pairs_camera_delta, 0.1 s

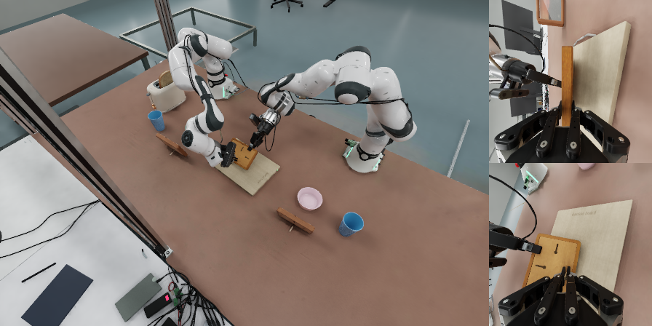R -51 -21 1265, 54 25 80, -31 95 -8, 7. L 33 -75 1282, -56 83 -1, 29 20 94, 23. Camera 1056, -1 -60 -80

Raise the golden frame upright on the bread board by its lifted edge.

R: position x=+1 y=-2 z=-3 rotation rx=-0.6 ry=+1.3 rz=-2.3 grip=+39 | L: grip=-23
